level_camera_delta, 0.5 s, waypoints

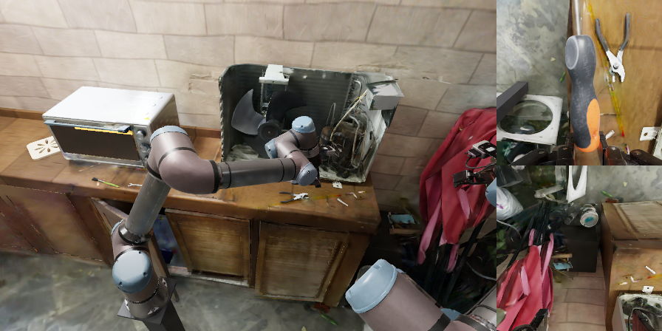R 692 647 592, 11 87 48, -98 2 18, 88. L 297 875 818, 33 94 -5, 13 0 99, 28. Camera 1069, 0 69 73, 100 0 0

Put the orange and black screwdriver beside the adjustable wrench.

L352397517500500500473
